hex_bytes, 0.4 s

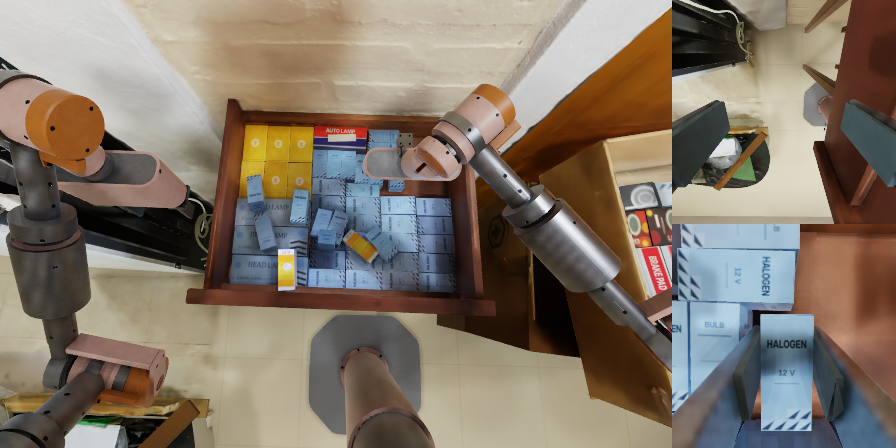R 111 619 259, 1 94 35, 100 0 -3, 27. L -298 531 151, -1 100 -5, 100 1 -4, 78. Camera 618, -1 97 23, 100 2 0

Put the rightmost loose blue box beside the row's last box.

7FA7FD817800800800AF5800800800800800800006
